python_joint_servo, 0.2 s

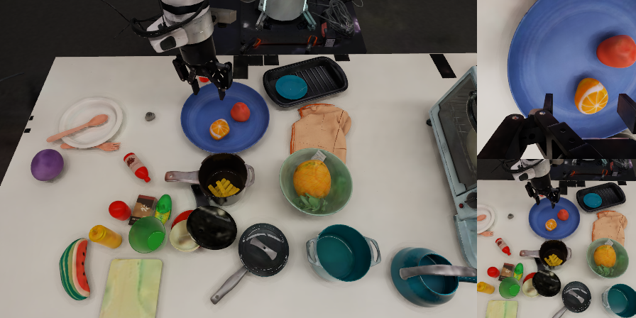R joints -25 13 -3 -125 14 140 -18, 508 -242 117, 8 11 -99, 34 93 13, 68. Camera 976 -170 661, -45 0 -89, 0 100 0
arm.servo_j([-0.432, 0.234, -0.055, -2.186, 0.241, 2.444, -0.317])
arm.gripper.move(0.068)

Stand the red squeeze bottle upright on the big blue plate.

arm.servo_j([-0.452, -0.005, -0.128, -2.419, 0.073, 2.416, -0.223])
